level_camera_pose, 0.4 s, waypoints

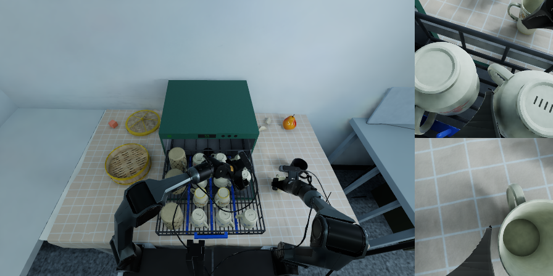R 376 839 389, 7 86 50, 99 0 -14, 76. L 169 745 382, 61 76 23, 35 0 -94, 67. Camera 897, 1 78 62, 100 -2 0
R594710347507586550599500486076 L542686345561576523535500406067

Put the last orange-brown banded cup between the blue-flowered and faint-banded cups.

R594710347506586550599500486053 L543686346562575523535500406077
